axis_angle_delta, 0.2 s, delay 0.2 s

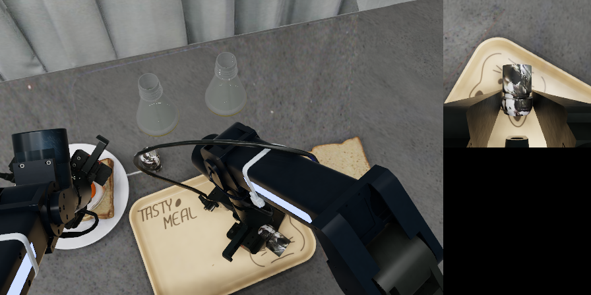R 342 -107 45, -30 -20 -93, -58 82 1, 36. L 487 153 137, 44 -12 -89, -56 74 -38, 30. Camera 186 25 839, 39 -12 -91, -29 -96 0

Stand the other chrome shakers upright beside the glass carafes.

right position: -0.1 0.0 0.8; rotation: -0.82 0.57 -0.05 0.3; gripper: 0.0
left position: -0.2 0.1 -0.1; rotation: 0.71 0.32 0.62 0.8; gripper: 3.0
